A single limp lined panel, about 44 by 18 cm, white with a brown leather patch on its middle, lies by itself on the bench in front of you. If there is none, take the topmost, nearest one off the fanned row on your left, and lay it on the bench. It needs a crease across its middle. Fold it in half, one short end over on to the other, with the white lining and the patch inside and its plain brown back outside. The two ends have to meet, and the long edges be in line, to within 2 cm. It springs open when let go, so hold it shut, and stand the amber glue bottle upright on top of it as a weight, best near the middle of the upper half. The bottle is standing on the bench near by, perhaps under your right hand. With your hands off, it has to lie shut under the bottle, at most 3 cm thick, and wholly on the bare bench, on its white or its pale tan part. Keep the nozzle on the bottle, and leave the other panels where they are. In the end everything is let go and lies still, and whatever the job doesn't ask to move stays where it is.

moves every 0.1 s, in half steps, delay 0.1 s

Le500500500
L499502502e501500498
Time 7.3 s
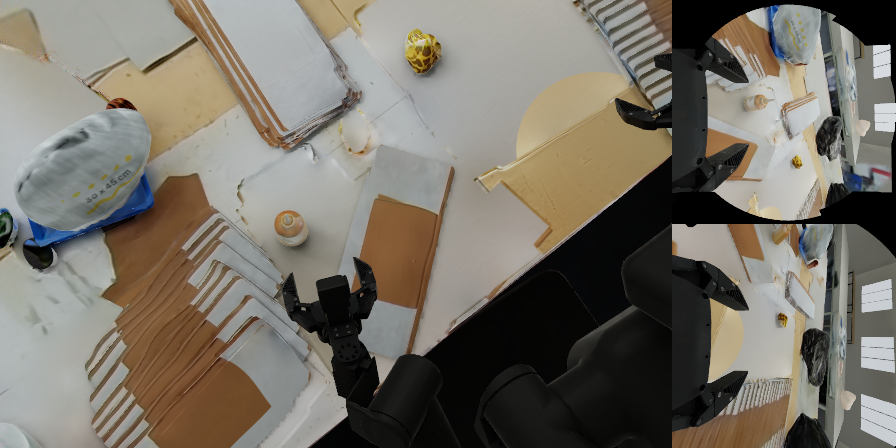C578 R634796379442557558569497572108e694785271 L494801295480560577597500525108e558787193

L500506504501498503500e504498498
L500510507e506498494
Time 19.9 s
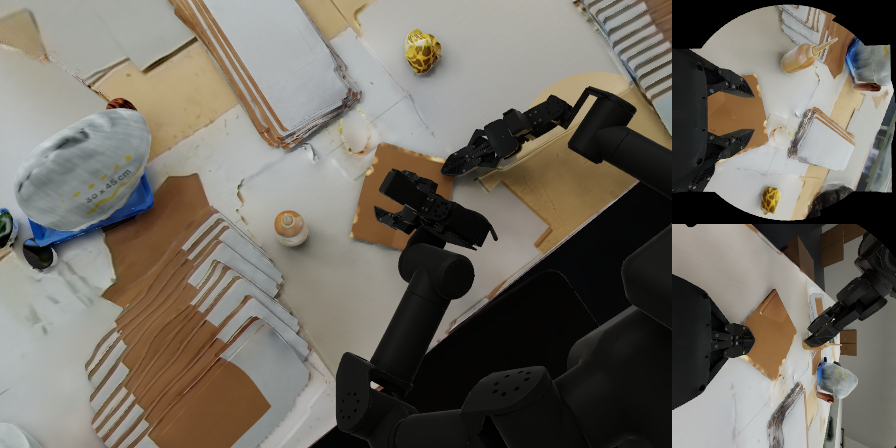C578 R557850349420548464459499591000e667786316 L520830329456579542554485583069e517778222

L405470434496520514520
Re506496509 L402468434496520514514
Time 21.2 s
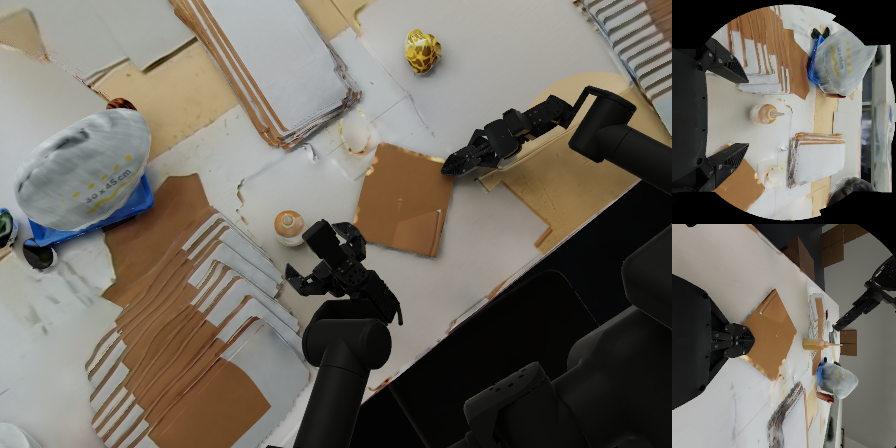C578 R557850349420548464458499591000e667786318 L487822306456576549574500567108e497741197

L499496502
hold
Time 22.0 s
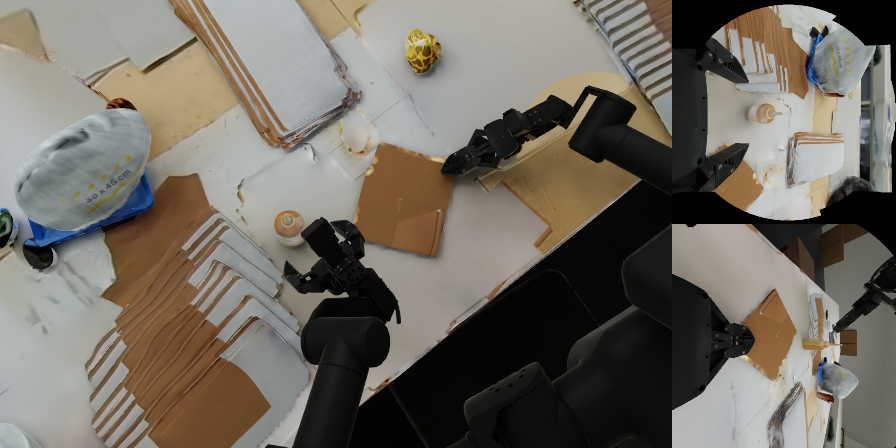C578 R557850349420548464458499591000e667786318 L484826309456575549575500567108e498746200

L463560541
L465558537498500499488
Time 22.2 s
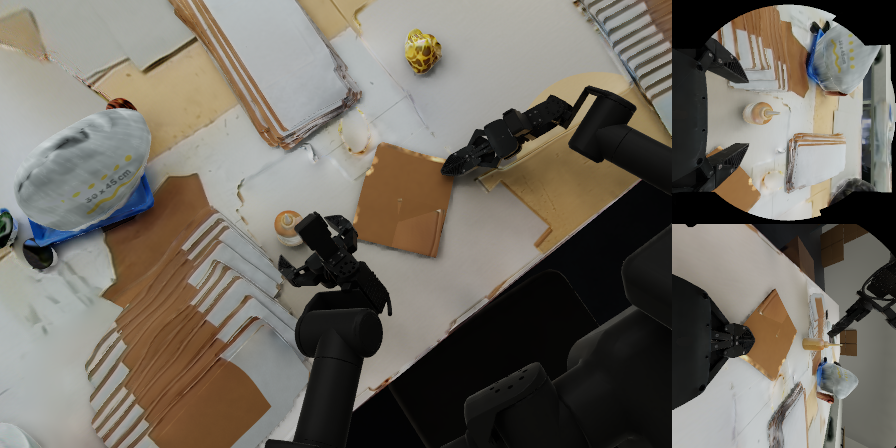C578 R557850349420548464458499591000e667786318 L480832313456575549575500566107e500752203

L470552533500500500488
L475542529500498500478
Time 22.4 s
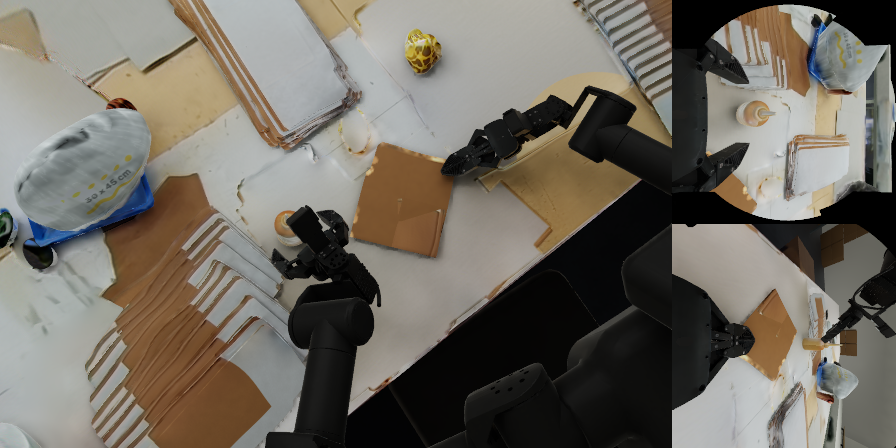C578 R557850349420548464458499591000e667786318 L478835316456575550575500566100e501755206

L482538522498498499483
L489518514500500500460
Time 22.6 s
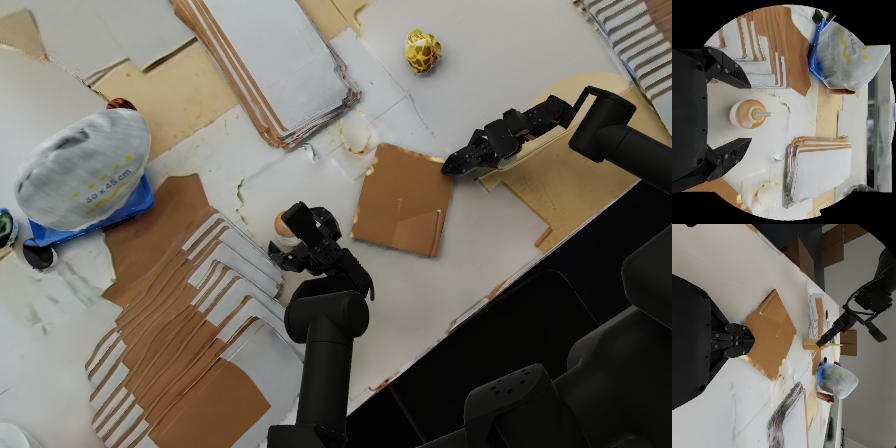C578 R557850349420548464458499591000e667786318 L476839319456575549574500567087e501758208

L496506502500500500467
L500502500500500500460
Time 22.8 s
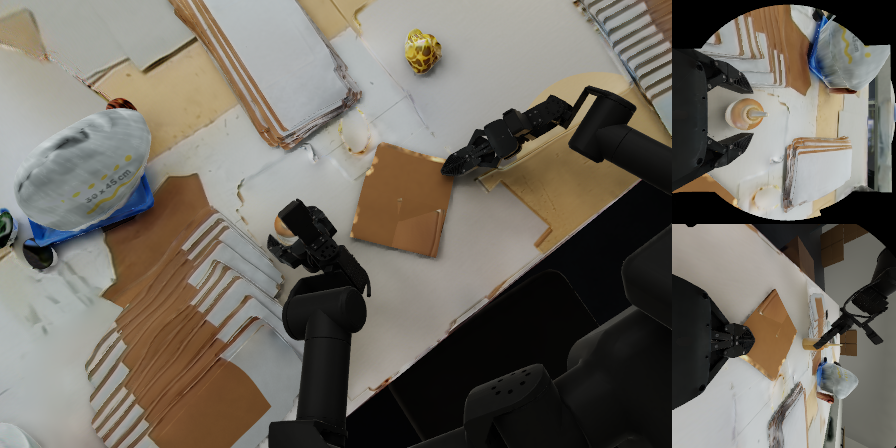C578 R557850349420548464458499591000e667786318 L475840319456575549574500567058e502759209

L500504500500500500460
L501504498498500499460
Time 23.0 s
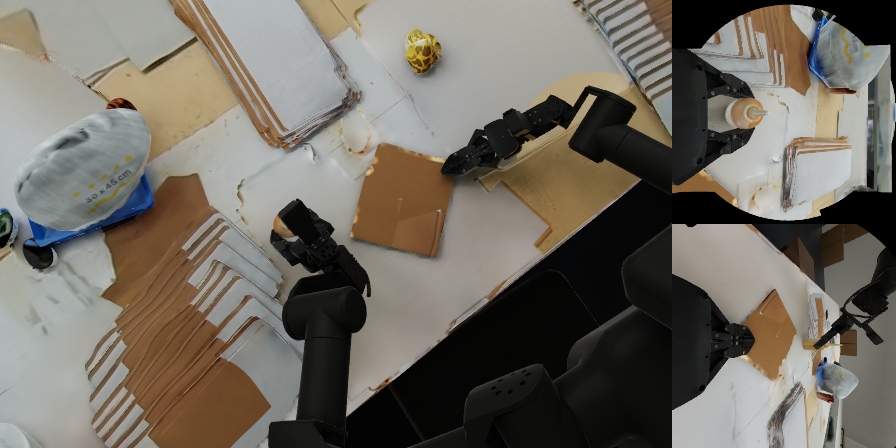C578 R557850349420548464458499591000e667786318 L475840319456575549574500567052e502759209

L501504498498500499460
L501504498498500499460
